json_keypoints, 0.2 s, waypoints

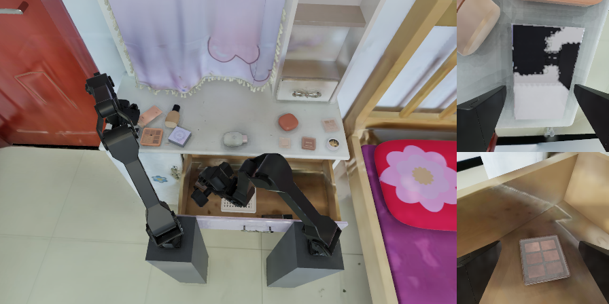R 251 158 -102, 52 60 -62, 78 -62 5, 85. L 376 475 22, -6 8 -99, -100 -6 6, 75. Camera -193 48 876, 51 2 -86, 4 -100 1
{"right": {"points": [188.8, 86.7, -28.0, 209.5, 191.1, -104.4, 291.7, 125.4, -99.3]}, "left": {"points": [383.1, 465.4, 141.0, 328.5, 472.1, 24.4, 422.7, 478.1, 18.9]}}

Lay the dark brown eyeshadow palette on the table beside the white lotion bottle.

{"right": {"points": [189.7, 86.0, -54.4, 211.1, 189.9, -130.6, 291.7, 125.2, -125.9]}, "left": {"points": [382.4, 465.5, 140.8, 327.8, 471.7, 23.9, 422.7, 478.1, 18.8]}}
